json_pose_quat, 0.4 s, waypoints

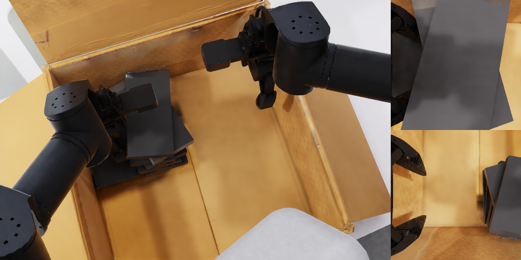R 484 -234 131, 1 7 -100, 99 -12 0, 92. L 526 73 20, -1 -16 -99, -99 12 -1, 92. Camera 148 47 1132, 28 -12 -95, -40 -92 0
{"right": {"position": [0.484, -0.234, 0.131], "rotation": [0.025, -0.749, -0.661, -0.026], "gripper": 0.092}, "left": {"position": [0.526, 0.073, 0.020], "rotation": [0.060, 0.663, -0.744, 0.057], "gripper": 0.092}}

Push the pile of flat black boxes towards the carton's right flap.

{"right": {"rotation": [0.024, -0.750, -0.661, -0.026]}, "left": {"position": [0.517, 0.014, 0.021], "rotation": [0.093, 0.660, -0.739, 0.093]}}
